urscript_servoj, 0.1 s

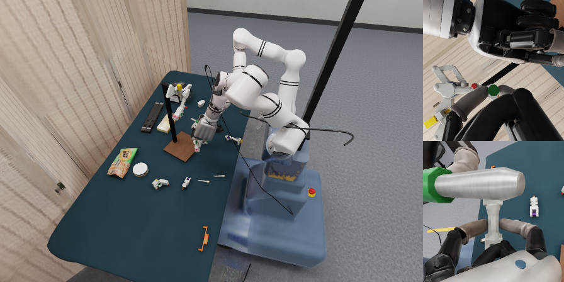R joints 91 -78 22 -109 26 48 -5, 353 99 191, -25 84 -47, 91 3 -42, 14, tips 14 97 114, 4 114 148, -8 77 94, -25 82 78, -43 76 77. L joints -112 -40 -11 -108 -118 54 16, 368 69 293, 68 -67 -30, 19 56 -81, 11, tips 16 97 111, 44 109 138, 34 76 79, 51 74 70, 61 81 51. Camera 133 785 1053, 15 -63 -76, -97 -24 0
servoj([1.5849, -1.3589, 0.3792, -1.9032, 0.4488, 0.8449, -0.0811]) # right
rq_move(221) # right
set_thumb([0.014, 0.097, 0.114]) # right
set_index([0.004, 0.114, 0.148]) # right
set_middle([-0.008, 0.077, 0.094]) # right
set_ring([-0.025, 0.082, 0.078]) # right
set_little([-0.043, 0.076, 0.077]) # right
servoj([-1.9566, -0.7009, -0.1904, -1.8774, -2.0533, 0.9442, 0.2772]) # left
rq_move(227) # left
set_thumb([0.016, 0.097, 0.111]) # left
set_index([0.044, 0.109, 0.138]) # left
set_middle([0.034, 0.076, 0.079]) # left
set_ring([0.051, 0.074, 0.070]) # left
set_little([0.061, 0.081, 0.051]) # left

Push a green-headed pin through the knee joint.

servoj([1.4624, -1.4392, 0.3318, -1.9396, 0.1817, 1.0344, -0.0153]) # right
rq_move(255) # right
set_thumb([0.014, 0.096, 0.114]) # right
rq_move(255) # left
set_index([0.043, 0.109, 0.138]) # left
